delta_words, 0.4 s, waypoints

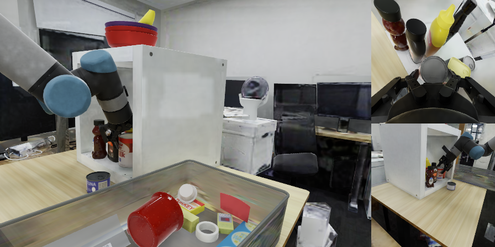R -174 201 731, 15 83 53, 90 -33 27, 78. Camera 330, 1 18 98, 100 -4 0

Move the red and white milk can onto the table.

R left 80 up 20 near 60 cw 16 close 40
